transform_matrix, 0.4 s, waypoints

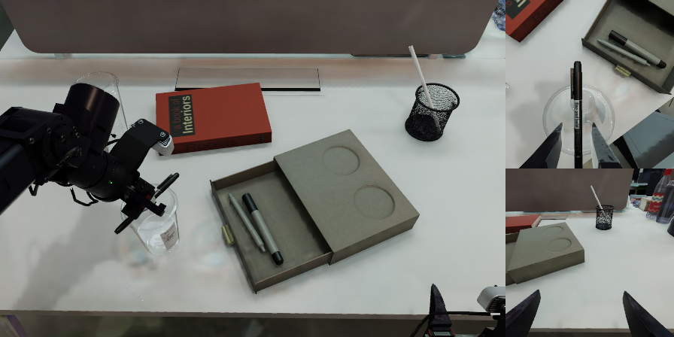R 240 -296 108, 97 3 -23, 2 -100 -4, 87. L 373 194 151, 32 -23 -92, -58 -82 1, 32. Camera -1 2 698, 62 3 -78, 2 -100 -1
right matrix: 0.233 0.019 0.972 0.240 -0.035 -0.999 0.028 -0.296 0.972 -0.040 -0.232 0.108; gripper: 0.087
left matrix: 0.751 -0.577 0.320 0.373 -0.527 -0.817 -0.235 0.194 0.397 0.008 -0.918 0.151; gripper: 0.032

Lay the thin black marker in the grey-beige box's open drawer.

left matrix: 0.752 -0.573 0.325 0.376 -0.522 -0.819 -0.236 0.192 0.402 0.008 -0.916 0.135
